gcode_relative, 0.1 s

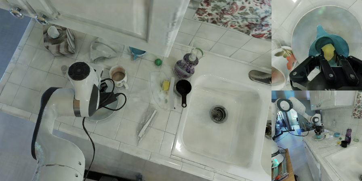R 637 61 270, -3 3 -100, -62 78 4, 30. Camera 489 -162 1191, 22 4 -97, 19 -98 0

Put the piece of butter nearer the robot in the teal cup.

G91 G1 X-0.2 Y0.1 Z-1.7 A0.0 B0.0 C0.0 S29.2
